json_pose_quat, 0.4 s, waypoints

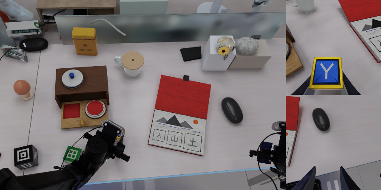R 233 -430 170, 63 -14 -77, -21 -98 0, 39. L 340 30 38, 72 -47 -51, -55 -84 -1, 38. Camera 30 15 865, 49 -9 -86, -7 -100 7
{"right": {"position": [0.233, -0.430, 0.170], "rotation": [0.038, 0.934, -0.100, 0.341], "gripper": 0.039}, "left": {"position": [0.340, 0.030, 0.038], "rotation": [0.138, 0.833, -0.250, 0.474], "gripper": 0.038}}

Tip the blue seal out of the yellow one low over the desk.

{"right": {"rotation": [0.039, 0.934, -0.099, 0.340], "gripper": 0.040}, "left": {"position": [0.340, 0.029, 0.042], "rotation": [0.140, 0.831, -0.247, 0.479], "gripper": 0.000}}
